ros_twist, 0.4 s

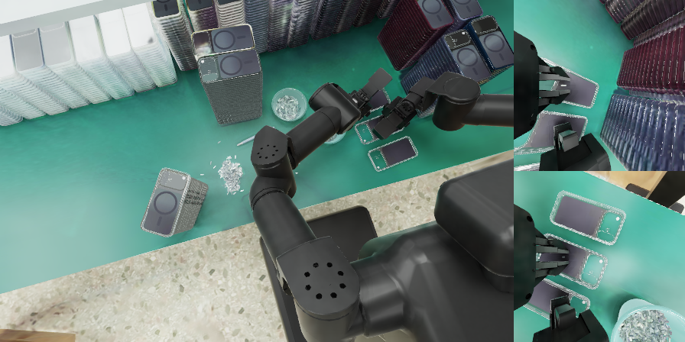R 358 -218 20, 0 0 -100, 88 47 0, 17. L 450 -169 22, 29 -58 -76, -89 -45 0, 20. Camera 127 293 968, 20 -6 -98, -27 -96 0

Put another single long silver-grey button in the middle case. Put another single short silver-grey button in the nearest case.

right_twist: {linear: {x: -0.001, y: 0.002, z: 0.001}, angular: {x: 0.00, y: 0.00, z: 0.00}}
right_gripper: {position: 0.018}
left_twist: {linear: {x: -0.009, y: 0.048, z: 0.103}, angular: {x: 0.05, y: 0.02, z: 0.00}}
left_gripper: {position: 0.020}
